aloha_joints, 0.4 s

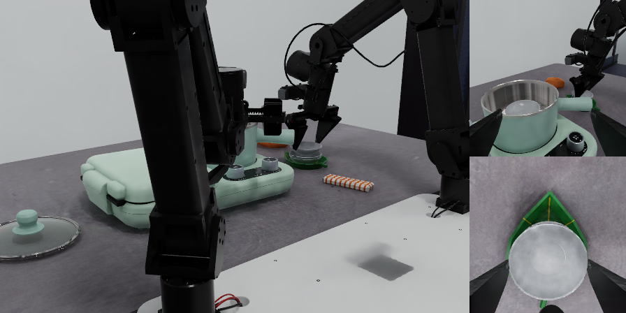R joints 1 103 73 -45 0 0, 380 -302 56, 23 -1 -97, 1 -100 1, 78. L joints -51 73 16 58 -6 2, 246 30 194, 70 -72 -1, -72 -70 0, 87. Camera -440 593 361, 75 -61 -27, -63 -78 0
[-0.887, 1.270, 0.278, 1.014, -0.096, 0.034, 1.00, 0.017, 1.804, 1.267, -0.783, 0.005, 0.000, 0.88]

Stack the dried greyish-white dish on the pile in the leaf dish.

[-0.887, 1.270, 0.278, 1.014, -0.096, 0.034, 1.00, 0.017, 1.823, 1.242, -0.742, 0.004, -0.002, 0.74]
